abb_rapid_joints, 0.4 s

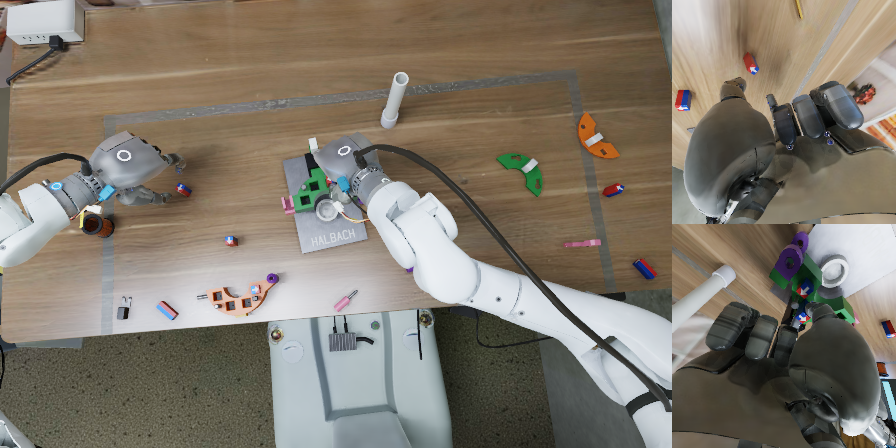R joints -14 -37 -66 -113 -44 -40 44, 553 17 115, 1 1 -100, -100 -10 -1, 13, tips -50 -150 232, -51 -171 232, -27 -142 136, -6 -143 132, 16 -145 128. L joints 16 57 37 -60 49 -55 -7, 588 320 96, 4 -3 -100, 88 -47 5, 40, tips -50 144 227, -50 194 228, -21 153 128, -1 156 123, 20 157 118. Camera 347 29 888, 16 -2 -99, -11 -99 0
T_ROB_R: MoveAbsJ [-13.5,-37.2,-66.2,-113.2,-43.7,-39.8,44.2], vmax, fine, tool0;
T_ROB_R: g_MoveTo 13.0;
T_ROB_R: Set_thumb [-50.2,-150.4,232.1];
T_ROB_R: Set_index [-51.3,-170.7,232.1];
T_ROB_R: Set_middle [-26.6,-141.8,136.5];
T_ROB_R: Set_ring [-5.6,-143.4,132.0];
T_ROB_R: Set_little [15.9,-145.1,128.3];
T_ROB_L: MoveAbsJ [16.0,56.8,37.3,-59.8,49.4,-55.5,-7.0], vmax, fine, tool0;
T_ROB_L: g_MoveTo 40.3;
T_ROB_L: Set_thumb [-50.5,144.5,227.5];
T_ROB_L: Set_index [-50.0,194.4,228.3];
T_ROB_L: Set_middle [-21.5,153.3,127.7];
T_ROB_L: Set_ring [-0.5,155.8,123.0];
T_ROB_L: Set_little [20.3,157.1,118.2];

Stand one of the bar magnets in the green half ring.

T_ROB_R: MoveAbsJ [-14.1,-37.0,-66.3,-112.1,-43.6,-39.3,42.9], vmax, fine, tool0;
T_ROB_R: g_MoveTo 0.0;
T_ROB_R: Set_thumb [-50.2,-150.3,232.1];
T_ROB_R: Set_index [-51.2,-170.4,232.0];
T_ROB_L: g_MoveTo 39.3;
T_ROB_L: Set_thumb [-50.4,144.6,227.4];
